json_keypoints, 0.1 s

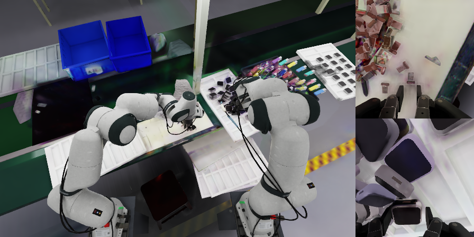R 616 -371 49, 29 38 -88, -95 18 -24, 58. L 492 -60 20, -1 1 -100, -73 -68 0, 25. Camera -104 3 1147, 52 0 -86, -4 -100 -2
{"right": {"points": [580.3, -416.0, 154.0, 652.6, -377.6, 58.0, 578.7, -363.4, 39.4]}, "left": {"points": [494.0, -60.9, 140.1, 476.0, -75.1, 20.2, 508.5, -44.7, 20.0]}}

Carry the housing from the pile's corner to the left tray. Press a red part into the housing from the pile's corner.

{"right": {"points": [581.4, -416.9, 153.1, 654.1, -378.7, 57.3, 579.6, -364.4, 38.4]}, "left": {"points": [494.7, -63.0, 139.3, 478.0, -77.9, 19.3, 510.2, -47.7, 19.2]}}
